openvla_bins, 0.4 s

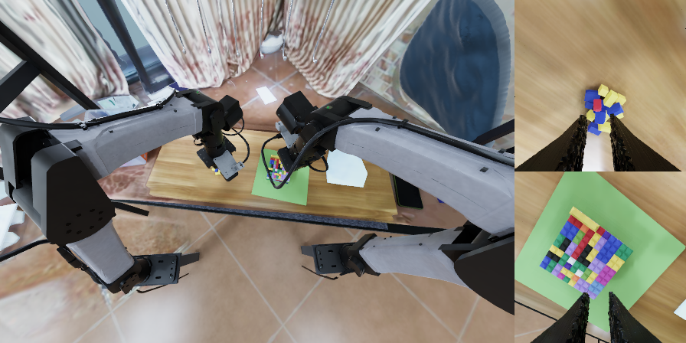R 106 -24 509, -8 25 96, 92 -36 17, 19. L -127 -26 557, -6 43 90, -76 57 -32, 23. Camera 555, 2 -40 -92

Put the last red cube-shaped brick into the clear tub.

128 128 128 128 128 128 52 128 132 136 128 128 128 57
